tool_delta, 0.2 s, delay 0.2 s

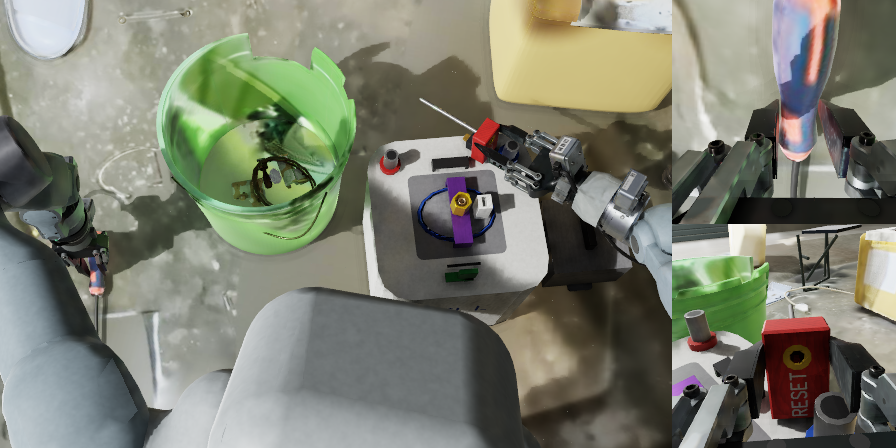R 228 1150 530, -79 16 59, 60 0 80, 40. L -422 1432 398, 1 98 -19, 99 1 10, 26. Camera 1450, 0 95 32, 100 0 0

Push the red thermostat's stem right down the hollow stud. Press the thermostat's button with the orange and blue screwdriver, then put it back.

R533501494500500500460 L500500500500500500474
